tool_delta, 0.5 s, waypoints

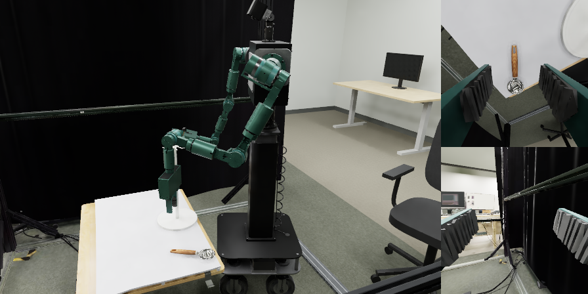R -328 682 2164, -97 -25 -1, -1 0 100, 80. L -208 722 1233, 0 100 0, 21 0 98, 49. Base. Camera 957, 0 34 94, 100 0 0

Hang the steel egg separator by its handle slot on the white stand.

R494500500 L497500508500500501499 B500500500
